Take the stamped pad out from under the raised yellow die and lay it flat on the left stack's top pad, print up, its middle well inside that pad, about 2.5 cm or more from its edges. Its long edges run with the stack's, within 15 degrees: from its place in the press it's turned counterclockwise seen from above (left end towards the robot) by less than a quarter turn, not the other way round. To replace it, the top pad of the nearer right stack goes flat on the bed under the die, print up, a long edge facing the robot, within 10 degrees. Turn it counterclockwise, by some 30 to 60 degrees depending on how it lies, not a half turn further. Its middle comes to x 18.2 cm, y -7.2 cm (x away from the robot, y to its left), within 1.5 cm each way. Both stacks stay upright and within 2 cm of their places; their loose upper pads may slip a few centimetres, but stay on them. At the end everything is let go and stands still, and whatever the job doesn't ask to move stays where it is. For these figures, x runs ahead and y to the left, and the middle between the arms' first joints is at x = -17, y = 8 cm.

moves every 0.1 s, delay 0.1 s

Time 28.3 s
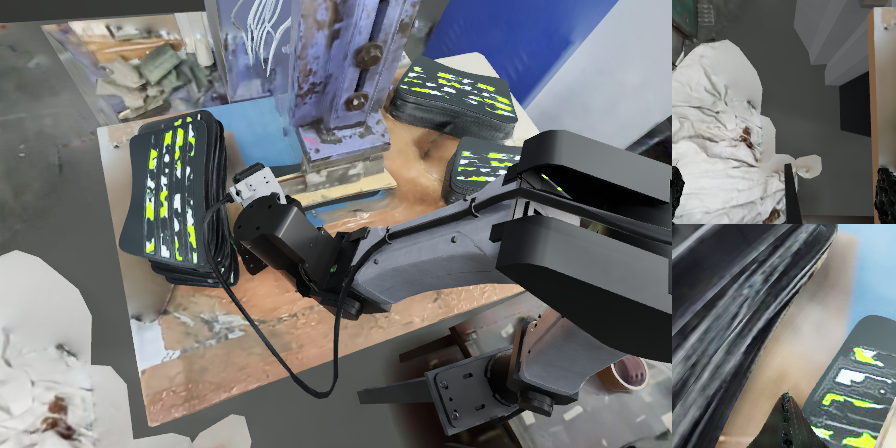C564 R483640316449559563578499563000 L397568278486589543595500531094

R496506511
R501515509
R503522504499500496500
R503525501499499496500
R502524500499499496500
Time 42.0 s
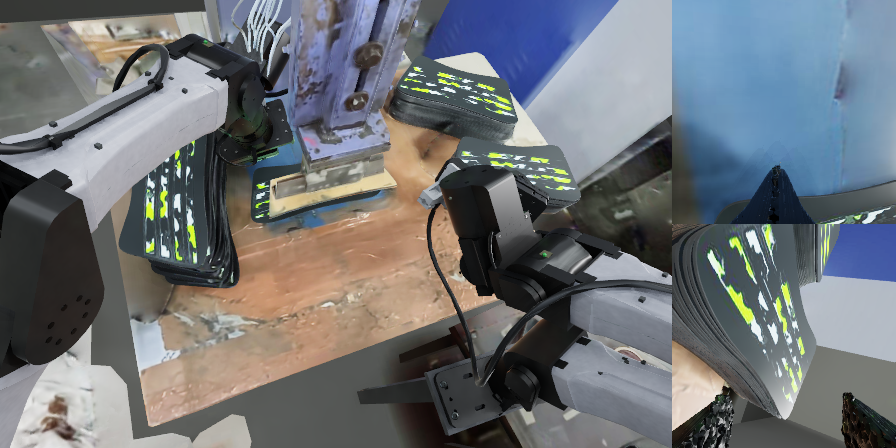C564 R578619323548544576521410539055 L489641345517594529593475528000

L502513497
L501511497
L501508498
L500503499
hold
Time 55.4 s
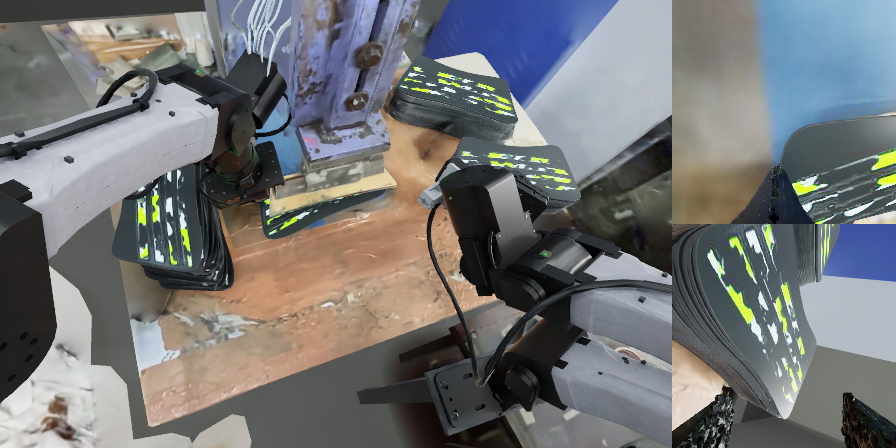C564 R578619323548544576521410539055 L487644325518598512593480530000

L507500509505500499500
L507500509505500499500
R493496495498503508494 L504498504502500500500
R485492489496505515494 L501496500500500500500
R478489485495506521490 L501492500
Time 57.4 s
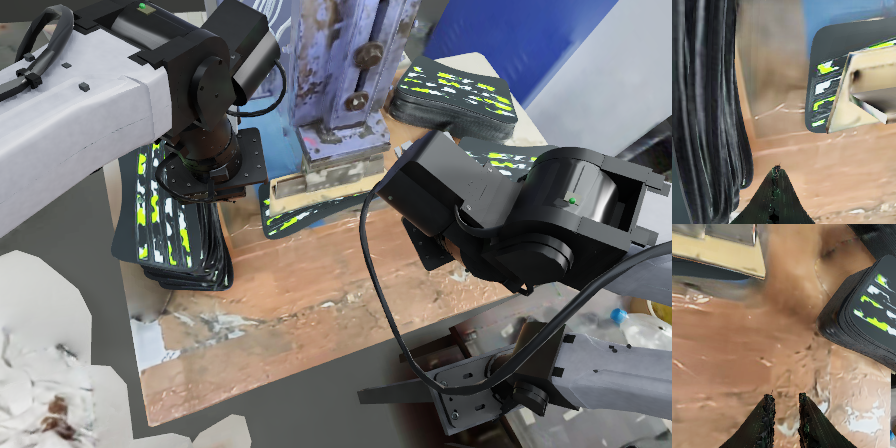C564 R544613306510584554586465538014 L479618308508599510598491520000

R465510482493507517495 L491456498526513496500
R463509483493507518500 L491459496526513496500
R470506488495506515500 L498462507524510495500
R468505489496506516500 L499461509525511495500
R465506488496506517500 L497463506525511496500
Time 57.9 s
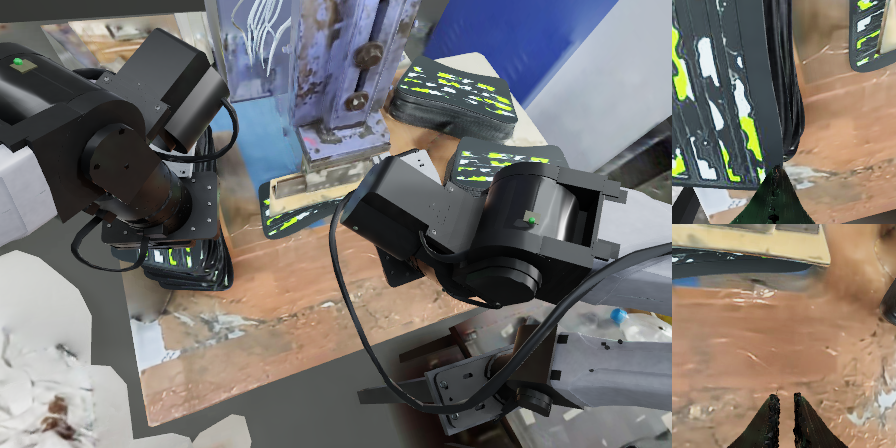C564 R535616300500588548592481534010 L471613296508598519599491507000

R460507487495506518500 L491464496525512497500
R468505490495505515500 L497462505524510496500
R467505492495504515490 L498460506524510495500
R463505493496504515490 L496462504524511496500
R457507492496503515500 L491465494524512497500
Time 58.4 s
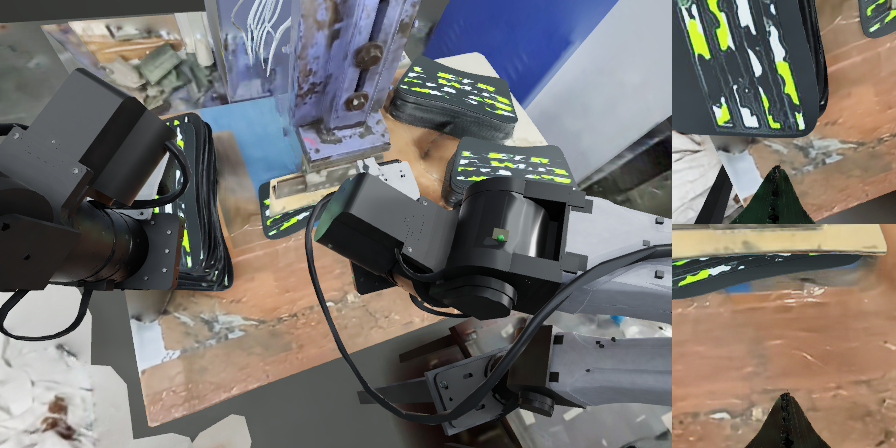C564 R525619297490589545596496528000 L464610285508596526600493495000

R465505493496503513500 L496464503522510496500
R464505497497502510500 L497462503523510496500
R462506499498501507500 L494465499522511497500
R456509500498500505500 L489467489522512498500
R466508499499499505500 L494466498521510497500
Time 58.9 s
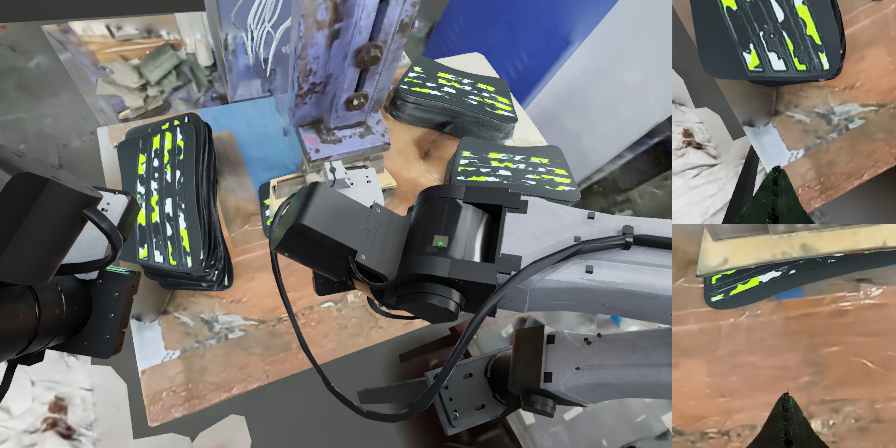C564 R512622296485589544597503526000 L458606273511593535598495482000

R467507501499499505500 L492466496520509498500
R466508502499499504500 L490469492519510499500
R459510503499499504500 L485469484519511500500
R468509501499499503500 L490469492518509499500
R468511504499499503500 L496473504515506499500
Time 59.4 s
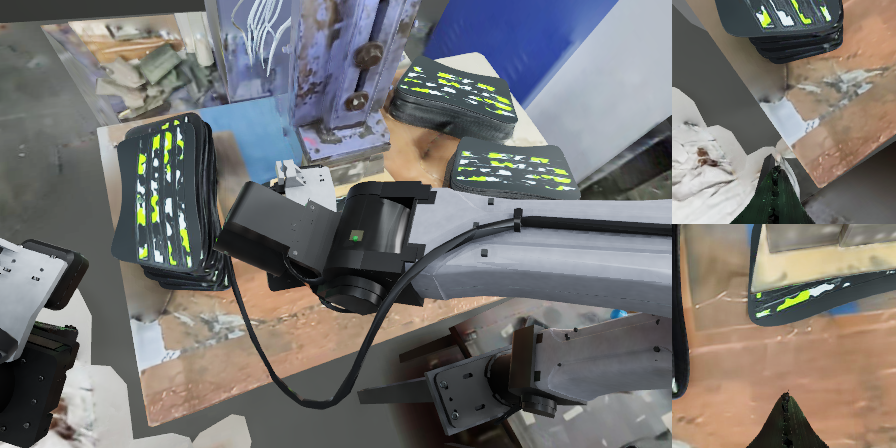C564 R501626298484589544597505525000 L452601262515589544596499470000

R465514509499499503500 L502478513512504498500
R467514509499499503500 L504479517512502498500
R474517514 L505478519513501497500
R482516518 L506478519513501496500
R486513517 L506478519513500496500
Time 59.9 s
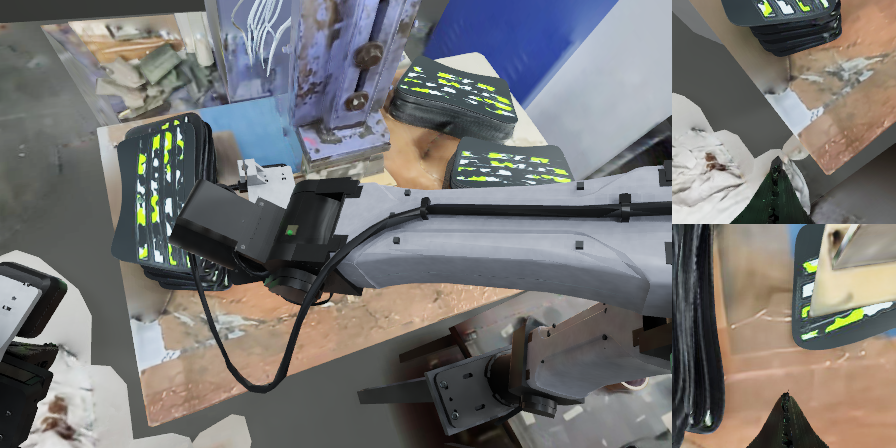C564 R492631302484588544597506525000 L451600261514589544595501468000

R487513517 L507478519512500496500
R487512514499497502500 L507480518511500496500
R487512515499497502500 L507481516510500495500
R490512513499497501500 L506483513508500496500
R491509509499497501500 L504487510506500497500
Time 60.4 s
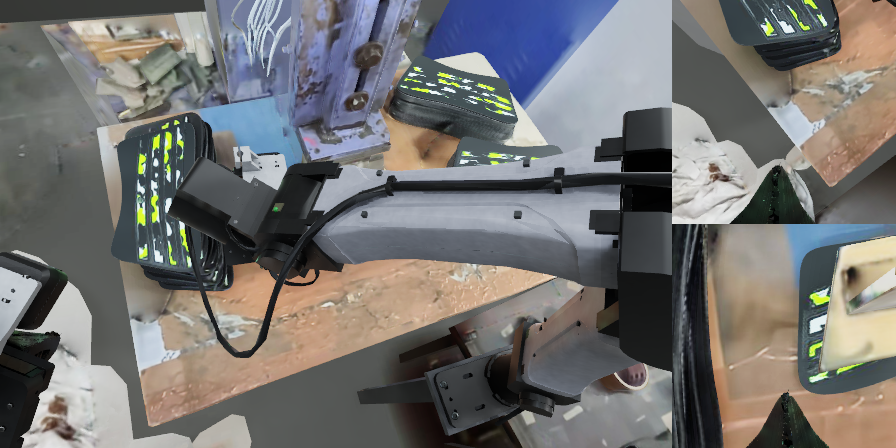C564 R490636308484588544597506523000 L452598264516585550594502467000

R491508507499497501500 L503492506503500498500
R491509506499497501500 L501497502
R492510507499497501500
R493511507499497501500
R493511507498497501500
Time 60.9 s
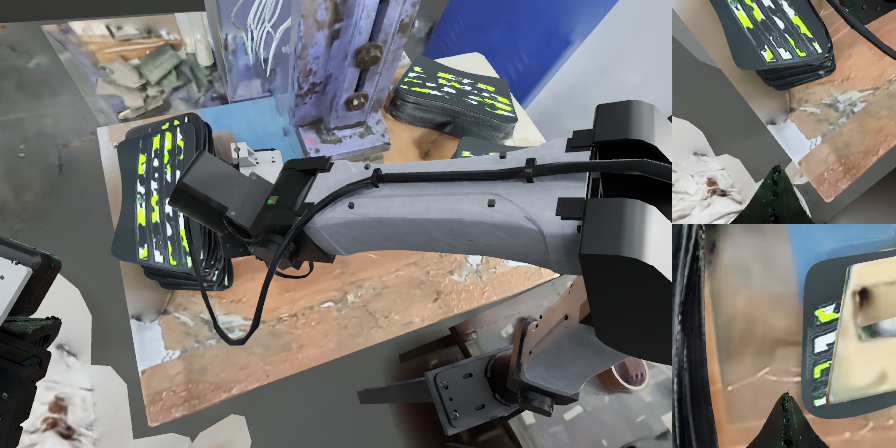C564 R489638311483588544597506524000 L452595266517583553594501467000

R493509505498497501500
R494508503499497501500
R494505502499497501500
R495505501499497501500
R496505500
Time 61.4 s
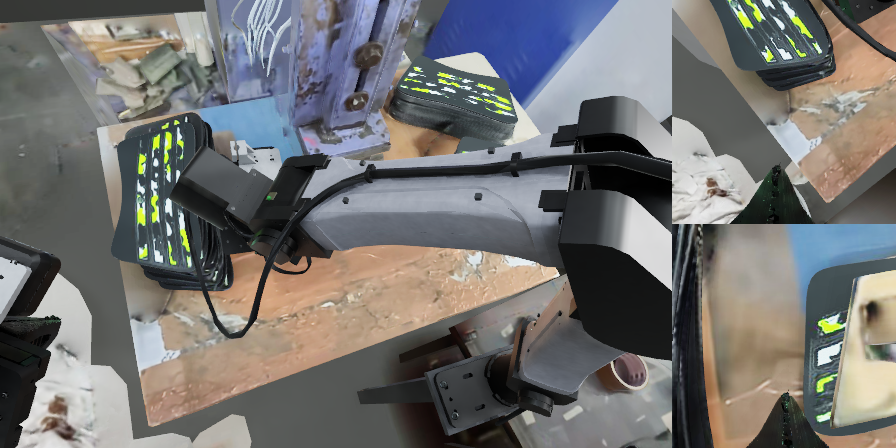C564 R488639312483588544597507524000 L452595266517583553594501467000

R496505500
R497505500
R498504500
R499502500
hold
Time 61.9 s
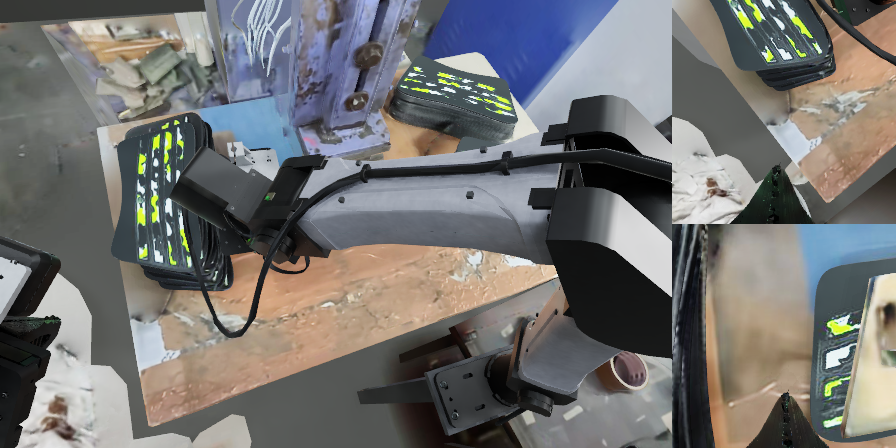C564 R487640312481589542596507527000 L452595266517583553594501467000

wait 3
R502504500
R502506500
R503507499
R504510499
R505513498
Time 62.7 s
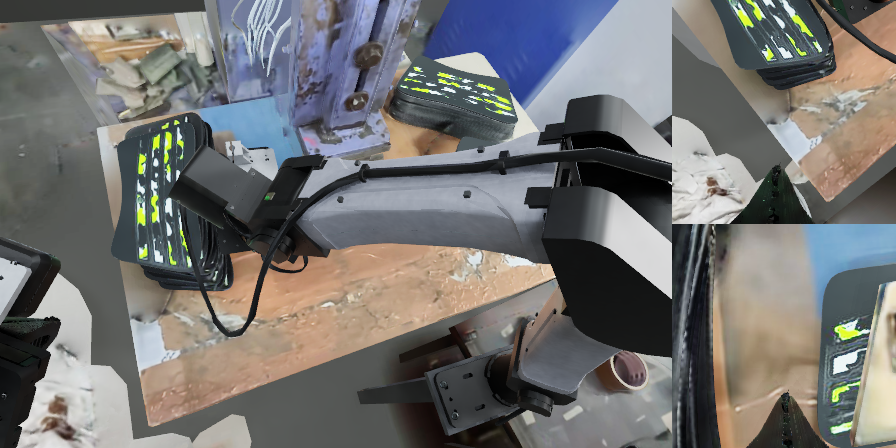C564 R486640313480588543596509527000 L452595266517583553594501467000

R506516497
R508517497
R508514497
R507510497
R506507497
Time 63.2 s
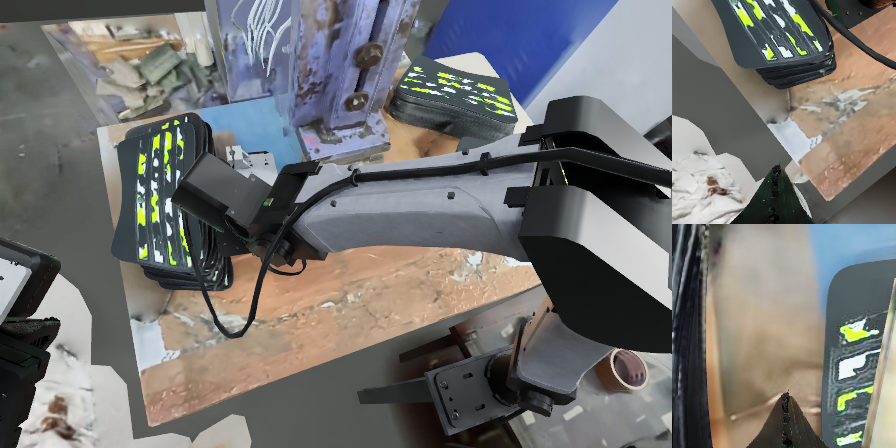C564 R486643313480588543596509527000 L452595266517583553594501467000

R507507497
R507507497
R507507497
R507507497
R505505498
R503503499
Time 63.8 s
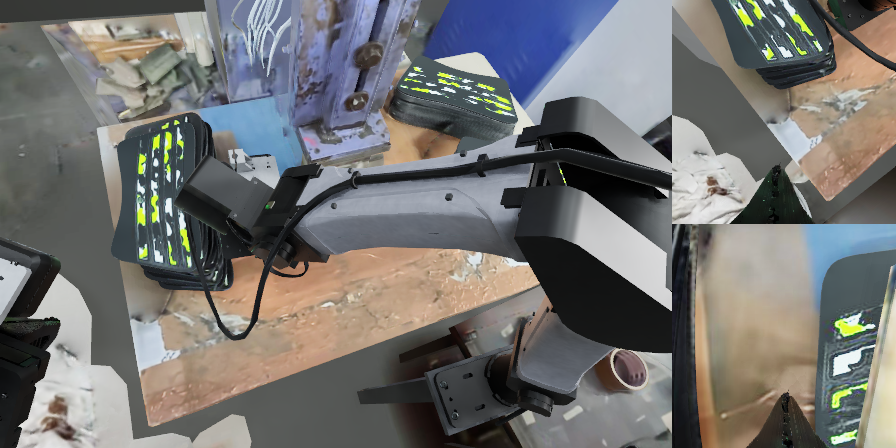C564 R487644312481588543596508527000 L452595266517583553594501467000

R502502499
R502502499
R502502499
R502502499
R502502499
R502501499
R502502499
R502502499
R502502499
R502502499
R504501499501501500500
R506501499503501500500
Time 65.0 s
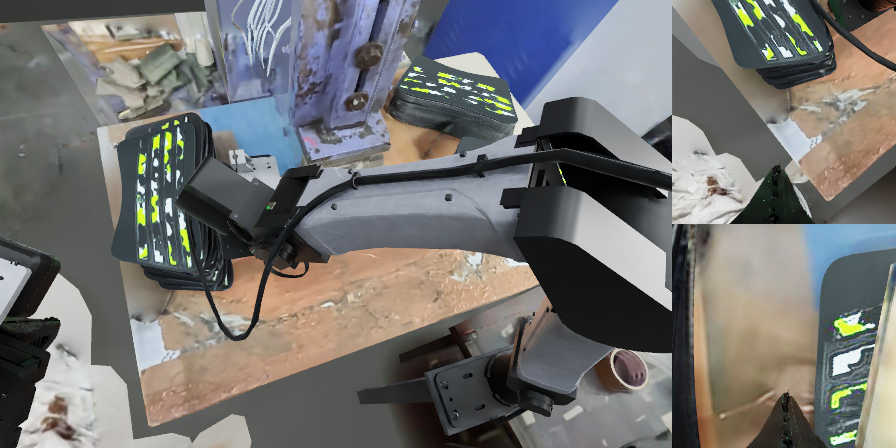C564 R487644312480588543596509527000 L452595266517583553594501467000

R508501498504501500500
R510501497506500499500
R512501496506500499500
R514500496507499499500
R516501494506499497500
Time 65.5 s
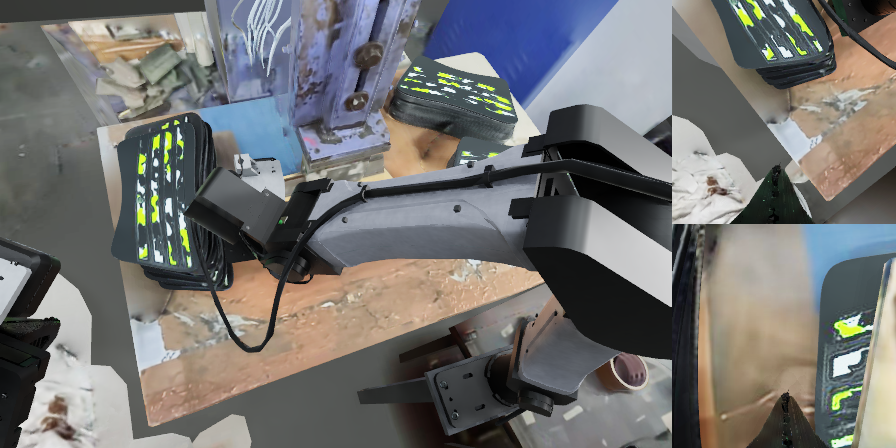C564 R487644312474584549595513528000 L452595266517583553594501467000

R518501493506498496500
R519501491506497495500
R520501490506496495500
R521501489506495495500
R523501490506495495500
